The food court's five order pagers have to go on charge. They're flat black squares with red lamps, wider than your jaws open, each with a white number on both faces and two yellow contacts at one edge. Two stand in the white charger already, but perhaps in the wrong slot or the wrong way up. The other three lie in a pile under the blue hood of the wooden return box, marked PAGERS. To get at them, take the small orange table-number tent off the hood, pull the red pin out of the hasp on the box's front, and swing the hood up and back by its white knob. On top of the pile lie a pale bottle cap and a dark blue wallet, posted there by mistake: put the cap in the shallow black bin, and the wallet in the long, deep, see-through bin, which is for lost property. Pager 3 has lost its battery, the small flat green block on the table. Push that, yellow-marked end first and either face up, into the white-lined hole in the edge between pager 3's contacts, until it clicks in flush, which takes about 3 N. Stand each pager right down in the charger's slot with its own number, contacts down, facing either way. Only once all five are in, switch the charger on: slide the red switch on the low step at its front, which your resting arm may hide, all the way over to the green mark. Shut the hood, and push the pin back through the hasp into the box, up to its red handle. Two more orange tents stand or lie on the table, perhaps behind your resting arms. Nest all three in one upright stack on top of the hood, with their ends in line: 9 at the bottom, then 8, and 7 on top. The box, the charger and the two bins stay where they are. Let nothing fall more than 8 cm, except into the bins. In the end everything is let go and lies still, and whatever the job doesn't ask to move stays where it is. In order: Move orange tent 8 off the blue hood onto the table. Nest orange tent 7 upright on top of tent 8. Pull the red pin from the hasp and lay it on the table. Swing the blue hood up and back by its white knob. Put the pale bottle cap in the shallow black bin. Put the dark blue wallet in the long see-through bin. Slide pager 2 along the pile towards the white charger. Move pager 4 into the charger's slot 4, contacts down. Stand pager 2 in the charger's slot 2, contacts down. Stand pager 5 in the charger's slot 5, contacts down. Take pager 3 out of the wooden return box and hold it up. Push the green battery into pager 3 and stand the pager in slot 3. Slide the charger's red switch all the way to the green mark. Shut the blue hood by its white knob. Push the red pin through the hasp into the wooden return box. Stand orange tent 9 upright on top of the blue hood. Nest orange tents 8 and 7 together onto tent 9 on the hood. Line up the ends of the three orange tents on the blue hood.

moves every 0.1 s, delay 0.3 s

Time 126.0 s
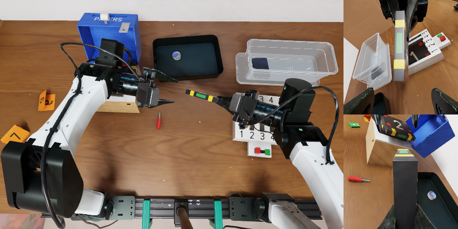C571 R532645310414531540525456586014 L504638314596526493480553418054

R496498490502495503490 L501509493496501499500
R496498490502495502490 L501509493496501499500
R496498490502495502490 L501506495497501499500
R497498492502496502490 L501502497
R498498494501497502490
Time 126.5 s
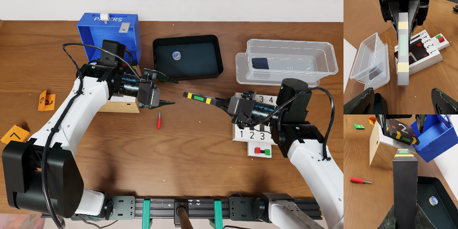C571 R531645309412530538522455586014 L504640313596526492479551416054

R499497497
R499496499
R500497500
R500498500
hold
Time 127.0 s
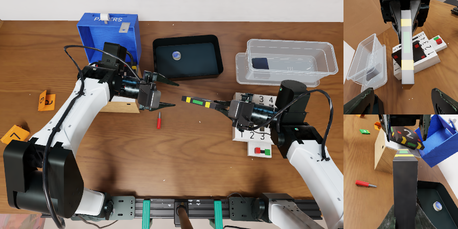C571 R530645307410528534519455587014 L505640313596525491479550416054

hold
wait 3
L507504499500499501500
L514506497500498502500
L520506495497498502500
L519503495495497503500
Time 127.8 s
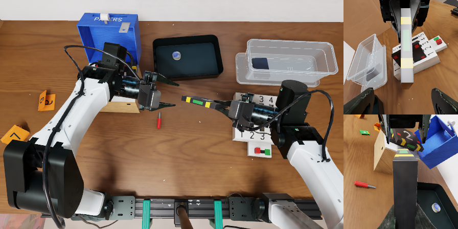C571 R530645307410527534519454587014 L505641313597524491479552417054

L516502498495496503500
L511502500495496503500
L508502501496496503500
L507501502497496502500
L506502502498497502500
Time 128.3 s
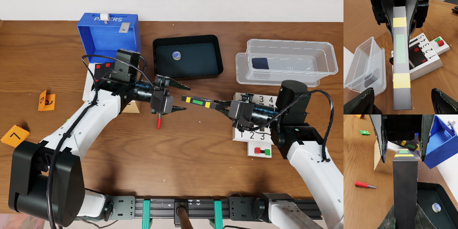C571 R530645307410527534519454587014 L514644311596525490478552417054

L506502502498497502500
L505501503500497502500
L503500503500497502500
L500499503500497502500
L499497504501497501500
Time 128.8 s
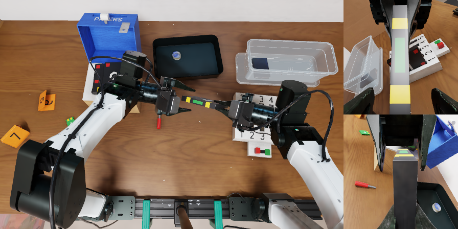C571 R530645307410527534519454587014 L517645310596525490479550416054

L499497504502497501500
L499497503502498501500
L499497503502498501500
L499496503502498501491
L499496503502498501491
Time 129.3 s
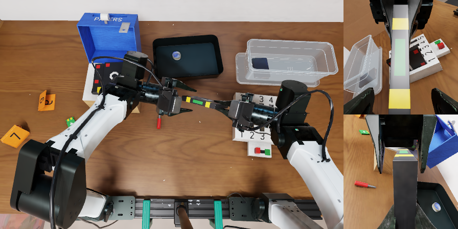C571 R530645307410527535519454587014 L517645310596525491479548415054

L499496503502498501482
L499496502502498500482
L499497502501499500482
L499499501500500500482
L500500500500500500484
